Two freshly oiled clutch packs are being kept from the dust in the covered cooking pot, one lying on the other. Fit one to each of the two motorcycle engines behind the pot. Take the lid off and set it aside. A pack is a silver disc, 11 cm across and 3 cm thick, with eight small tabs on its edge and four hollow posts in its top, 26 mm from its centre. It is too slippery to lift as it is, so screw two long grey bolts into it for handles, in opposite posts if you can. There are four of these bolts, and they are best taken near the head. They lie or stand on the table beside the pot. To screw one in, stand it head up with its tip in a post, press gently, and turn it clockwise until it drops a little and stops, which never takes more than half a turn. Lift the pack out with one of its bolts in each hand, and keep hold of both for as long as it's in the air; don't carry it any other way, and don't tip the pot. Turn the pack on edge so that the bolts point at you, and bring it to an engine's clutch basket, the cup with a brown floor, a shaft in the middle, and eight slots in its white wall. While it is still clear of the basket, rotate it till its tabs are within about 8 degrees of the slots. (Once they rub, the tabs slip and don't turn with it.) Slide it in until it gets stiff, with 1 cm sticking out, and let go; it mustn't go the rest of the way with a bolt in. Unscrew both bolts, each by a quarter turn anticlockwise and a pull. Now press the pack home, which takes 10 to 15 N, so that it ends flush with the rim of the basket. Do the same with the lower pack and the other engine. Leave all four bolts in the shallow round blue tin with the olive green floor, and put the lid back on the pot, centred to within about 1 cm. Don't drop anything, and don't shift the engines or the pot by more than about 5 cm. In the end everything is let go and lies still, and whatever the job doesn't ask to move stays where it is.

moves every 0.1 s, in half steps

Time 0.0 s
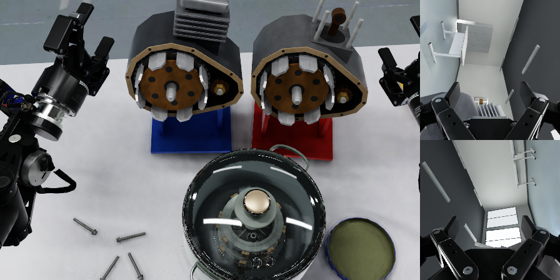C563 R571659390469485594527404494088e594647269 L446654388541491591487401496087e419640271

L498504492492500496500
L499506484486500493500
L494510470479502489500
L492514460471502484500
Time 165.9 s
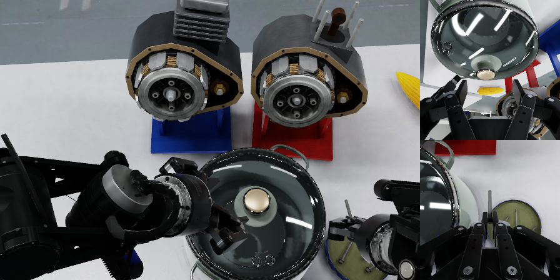C563 R553699314494587548401490505010e581582277 L498669311552580530448501586069e418586275

R528544461490496493491 L480492495e489482483
R526542463492496494491 L482492497e491480483
R532550460492496492491 L478490497
R533556454490496491491 L478490497
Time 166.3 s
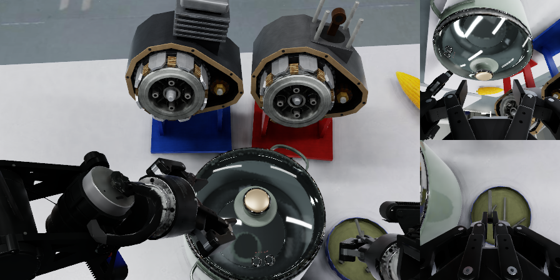C563 R559708308496589546400495502010e581588280 L494667310552580530448501586069e416584271

R524544461492498494491e509536513 L482492497
R518538471492500496491e511536511 L486494497
R517536479494502496491 L488494497
R515532483 L490496497
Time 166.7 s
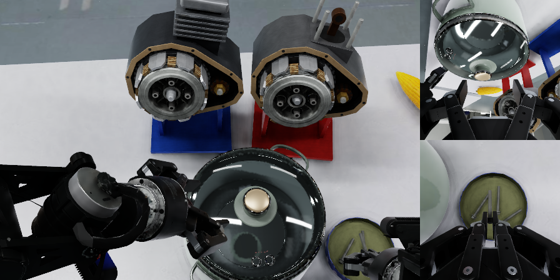C563 R561714305498590544400497501010e582594282 L491666309552580530448501586069e413583269

R511528483 L490496499e499486490
R509524484496500498491 L492498498e501484490
R507518486 L494496500
R507518488e516518501 L492496498
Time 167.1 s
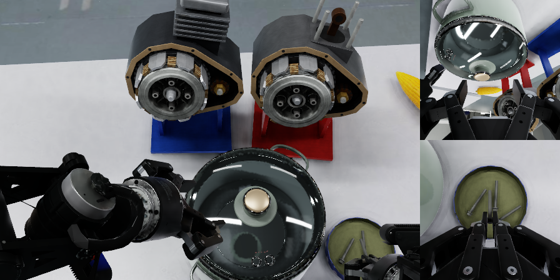C563 R562718303498590544400498500010e582598283 L490666309552580530448501586069e413581267

R505518490e520522499 L488494497
R509520488 L484494497
R507516490 L488496499
R505510490 L494498500
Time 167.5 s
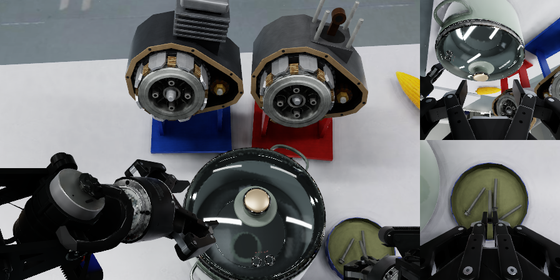C563 R563720303498590544400498500010e584601283 L488665308552580530448501586069e411581265

R502506492
R502506492
R502506492
R503504490
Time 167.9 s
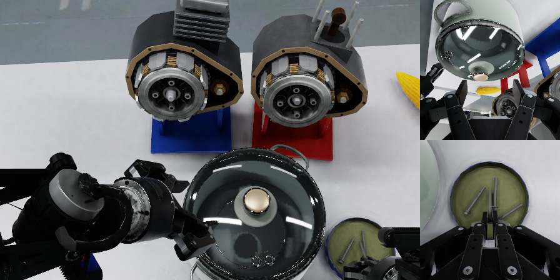C563 R563721303498590543400498500010e584601283 L488665308552580530448501585069e411581265

R502502494
R500502494
hold
hold
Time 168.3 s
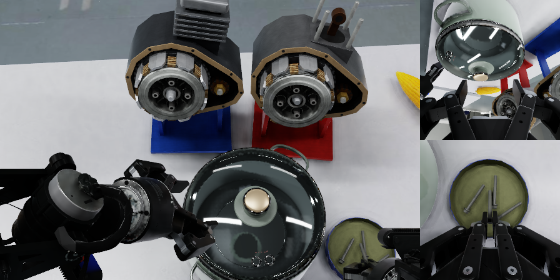C563 R563721302499590543400498501010e584601283 L488665308552580530448501585069e411581265

hold
hold
R500500500500500500514
R500500500500498500507
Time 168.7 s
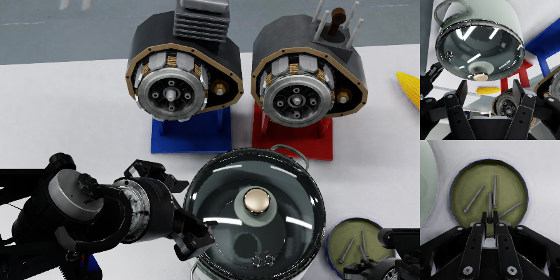C563 R563721302499590543400499501015e584601283 L488665308552580530448501585069e411581265

hold
hold
hold
hold
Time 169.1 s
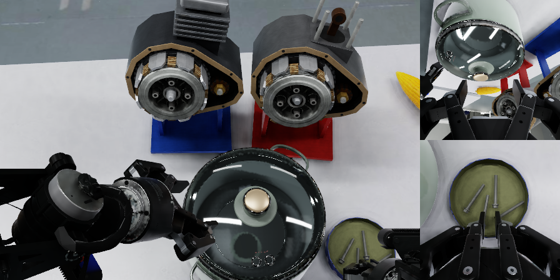C563 R563721302499591543400499500017e584600283 L488665308552580530448501586069e411581265

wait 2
R500482502
R500464502
R491436524504506508505
R480418539505510518505
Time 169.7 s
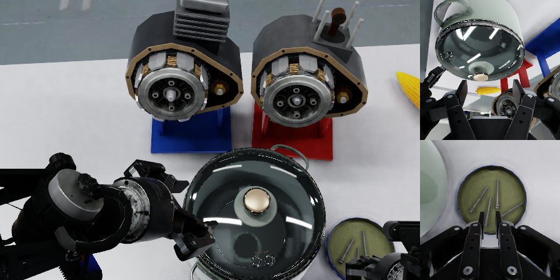C563 R561712303496591542400494502019e587593280 L488665308552580530448501586069e411581265

R467408560510512529513e565442451
R462408568512514533511e565456447
R460414572512518533516
R458418578512518533511
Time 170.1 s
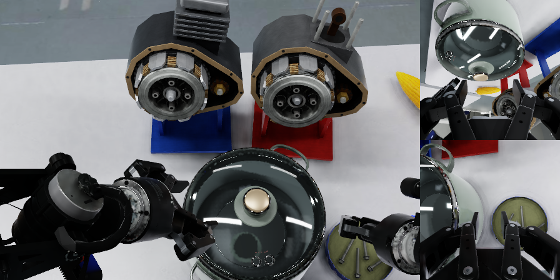C563 R551695316480585549405471510037e597585272 L488665308552580530448501586069e411581265

R454426578510518533516
R452432580508520532512
R448440577508518532516
R446446575508520532511
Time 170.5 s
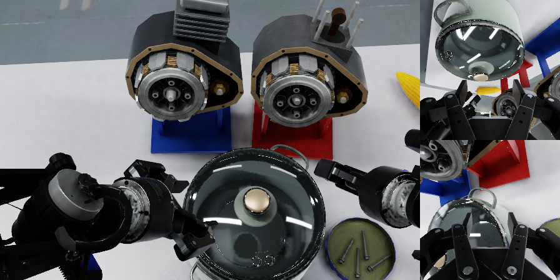C563 R539680332467575557417448519056e599585270 L488665308552580530448501586069e411581265

R453458562504518528515
R457466552505514522511
R460472544503514520506
R459474546503514520510
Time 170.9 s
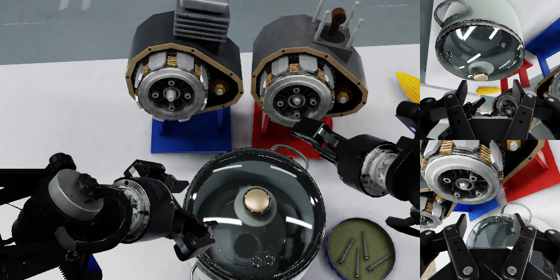C563 R530672343461567563430434526070e598588273 L488665308552580530448501586069e411581265

R462476544503512518509
R468480538503510516506
R481490523501506510500
R495502524
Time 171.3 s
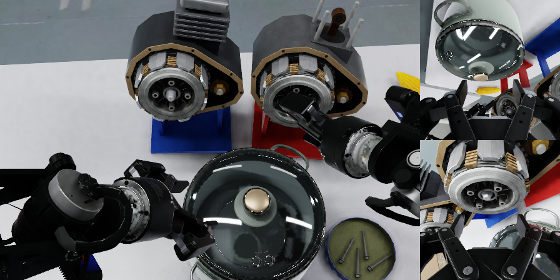C563 R524668349458562567438427529077e595590275 L488665308552580530448501586069e411581265

R498504530500504502500
R499504526
R499506516
R501506516e502516504
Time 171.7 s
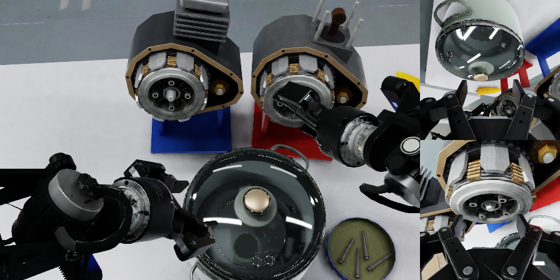C563 R523669354459561567439427529077e593592277 L488665308552580530448501586069e411581265

R503506516e502516504
R507510514
R505508514
R509506519
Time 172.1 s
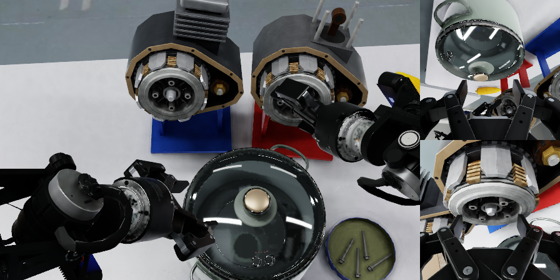C563 R523670356458562566439427529078e593594278 L488665308552580530448501586069e411581265

R509504519
R511502517
R509500513
R509500511
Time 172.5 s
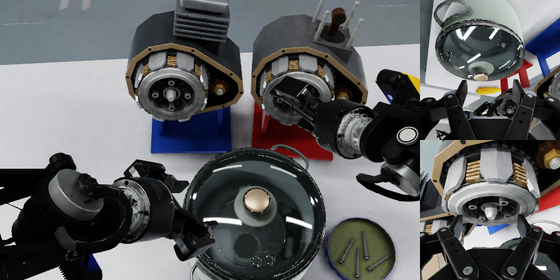C563 R523671357458562566439427529078e593595278 L488665308552580530448501586069e411581265

R509500511
R510500509
R510498509
R510498509
R510498509
R510500509
R510498509
R510498509
R510498509
R510498509
R510498509
R506496496
R505492486
R502484462
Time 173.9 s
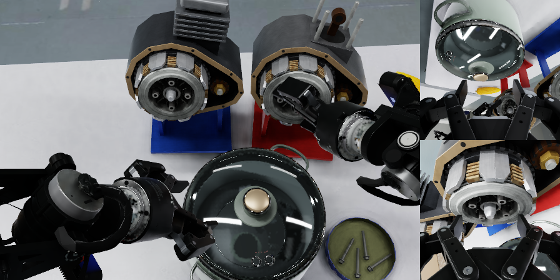C563 R524670355459561568439427530078e594594278 L488665308552580530448501586069e411581265

R499480444
R500484464
R513482477
R525480479
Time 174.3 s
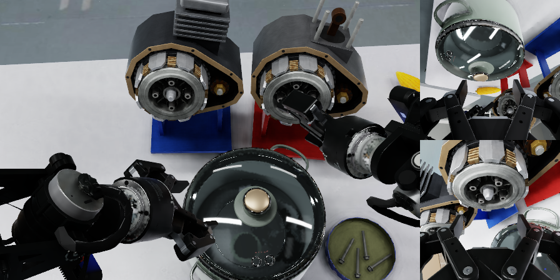C563 R525666348459562567439427530078e597591274 L488665308552580530448501586069e411581265

R529480480
R523484483
R517488485
R509492490
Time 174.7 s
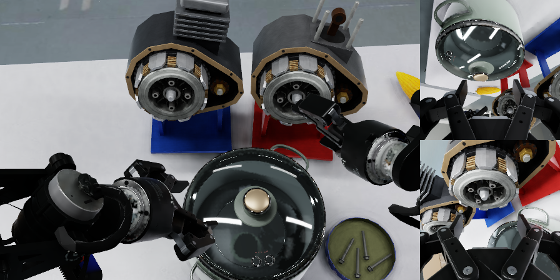C563 R530664345459561568439427530078e602588270 L488665308552580530448501586069e411581265

R508494492
R508494492
R511494491
R511494491
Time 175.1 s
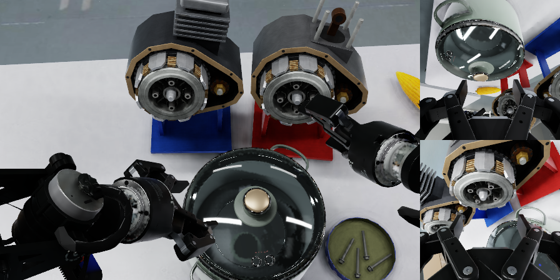C563 R532662344459561568439427530078e604588268 L488665308552580530448501586069e411581265

R511494491
R508494492
R504496496
hold
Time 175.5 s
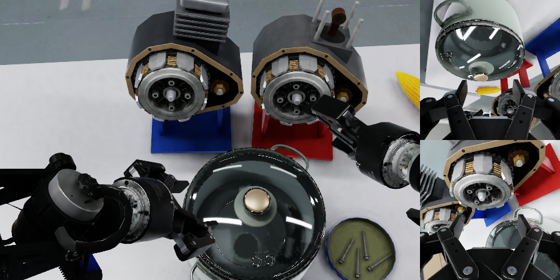C563 R533661343459561568439427530078e605587267 L488665308552580530448501586069e411581265

hold
hold
hold
hold
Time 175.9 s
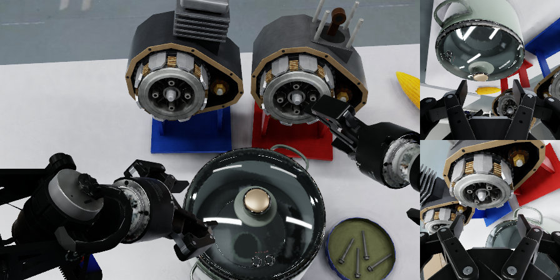C563 R533661343459561568439427530078e605587267 L488665308552580530448501586069e411581265

hold
hold
hold
hold
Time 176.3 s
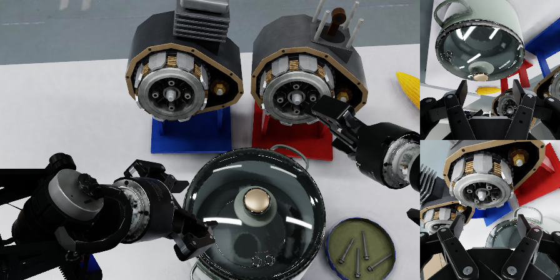C563 R533661343459561567439427530078e605587267 L488665308552580530448501586069e411581265

hold
hold
hold
hold
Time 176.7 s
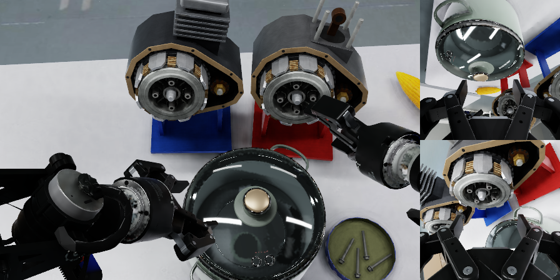C563 R533662343459561567439427530078e605587267 L488665308552580530448501586069e411581265

done
